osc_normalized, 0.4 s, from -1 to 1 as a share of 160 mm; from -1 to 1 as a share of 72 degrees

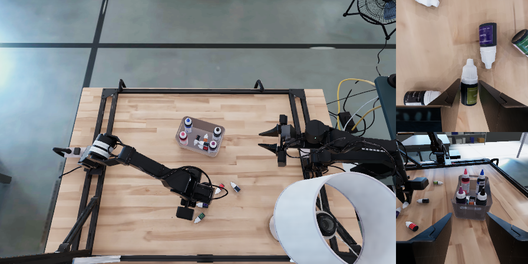R 45 -210 189, 17 93 -34, 98 -18 0, 37. L -141 50 28, -3 -16 -99, -98 20 0, 19. Camera -293 31 1006, 41 0 -91, 0 -100 0

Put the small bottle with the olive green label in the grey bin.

[0.000, 0.000, 0.000, 0.000, 0.000, 0.000, 0.06, 0.558, -0.004, 0.245, 0.001, -0.020, -0.013, 0.84]
